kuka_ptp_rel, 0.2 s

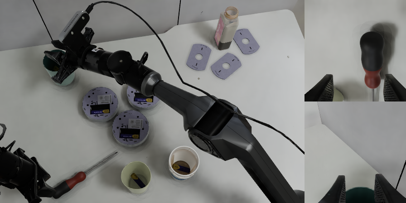R joints 39 146 -124 83 13 -90, 519 181 180, 57 76 -32, 80 -60 -1, 26. L joints 8 97 -42 -26 60 -89, 195 246 84, -25 -41 -88, 86 32 -39, 45. Camera 7 18 941, 39 -7 -92, -19 -98 0

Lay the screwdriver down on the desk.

R: PTP_REL {A1 0.03, A2 -0.01, A3 0.10, A4 0.56, A5 -0.03, A6 -0.54}
R: GRIP(27.0)
L: GRIP(46.4)
